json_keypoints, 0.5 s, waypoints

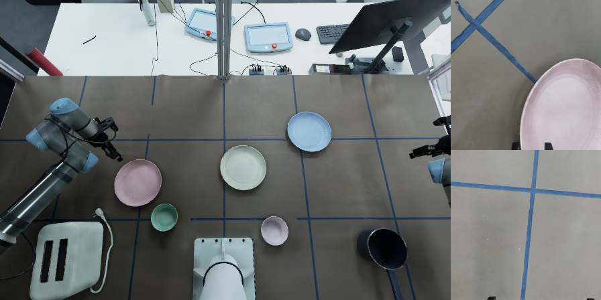R 446 -816 203, -2 2 -100, 8 -100 -2, 88. L 480 486 97, -36 -29 -89, -69 -56 46, 27. Camera 192 -5 1068, 31 0 -95, -1 -100 0
{"right": {"points": [448.4, -818.3, 323.1, 441.5, -761.6, 204.4, 450.0, -869.6, 201.9]}, "left": {"points": [523.4, 521.5, 203.7, 464.2, 473.0, 108.3, 496.7, 499.5, 86.4]}}

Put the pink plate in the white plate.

{"left": {"points": [510.1, 515.2, 129.9, 446.7, 463.5, 39.0, 478.7, 489.5, 14.5]}}
